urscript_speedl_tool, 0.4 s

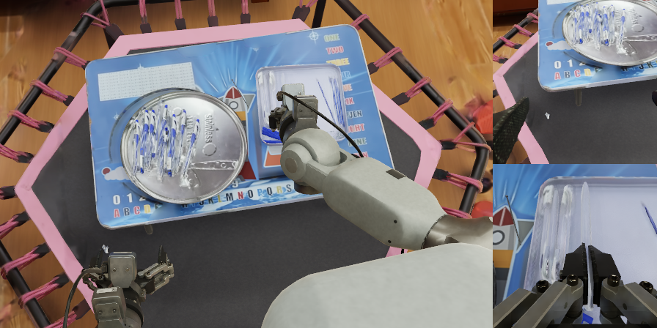R 84 1214 688, -5 71 70, 100 0 8, 6. L -202 1133 354, -6 61 79, 100 0 7, 100. Camera 1262, 0 91 42, 100 0 0

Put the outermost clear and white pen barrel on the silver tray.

speedl(in_tool([-0.036, -0.120, -0.047, 0.05, -0.01, 0.10]), a=5) # right
rq_move(255) # right
speedl(in_tool([0.000, 0.000, 0.000, 0.00, 0.00, 0.00]), a=5) # left
rq_move(0) # left
